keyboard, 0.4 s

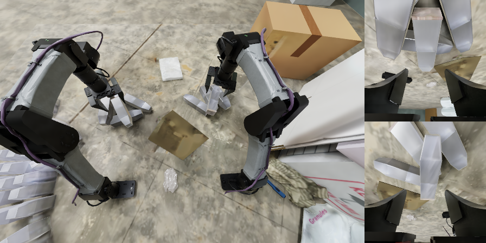R 191 465 355, 2 99 17, 97 2 -25, 87. L -316 463 268, 0 100 -1, 84 0 54, 83. Camera 613, 3 93 37, 100 -3 0

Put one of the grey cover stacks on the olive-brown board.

L> x1
